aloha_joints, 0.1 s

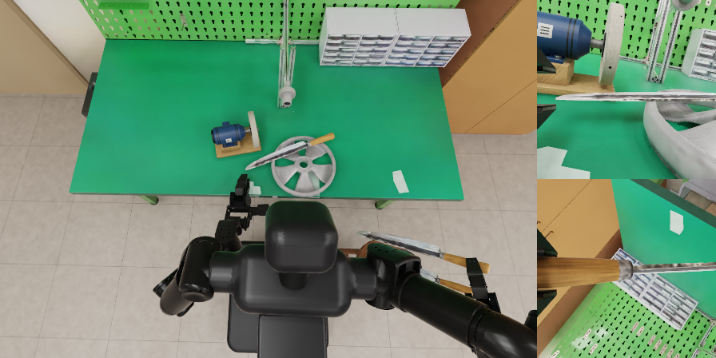R joints -25 -150 126 -131 35 24 -77, 54 -560 356, 97 -8 -24, 24 58 78, 30. L joints 25 29 -31 -115 -58 32 5, 402 177 65, 96 -11 -27, -29 -19 -94, 29. Camera -11 52 1283, 32 2 -95, 4 -100 -1
[0.436, 0.498, -0.547, -2.004, -1.015, 0.567, 0.088, 0.27, -0.432, -2.618, 2.207, -2.281, 0.615, 0.419, -1.337, 0.28]

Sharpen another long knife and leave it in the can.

[0.435, 0.499, -0.544, -2.000, -1.014, 0.569, 0.090, 0.27, -0.551, -2.638, 2.337, -2.128, 0.643, 0.415, -1.333, 0.00]
